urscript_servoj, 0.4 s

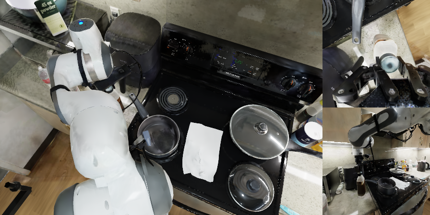R joints 30 18 2 -92 -1 111 -22, 559 344 227, 1 0 -100, -82 57 -1, 38. Camera 151 3 979, 45 12 -89, 25 -97 0
servoj([0.5184, 0.3164, 0.0383, -1.5986, -0.0144, 1.9312, -0.3798])
rq_move(145)

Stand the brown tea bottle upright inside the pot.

servoj([0.5132, 0.2451, 0.0363, -1.5635, -0.0063, 1.8152, -0.3904])
rq_move(255)
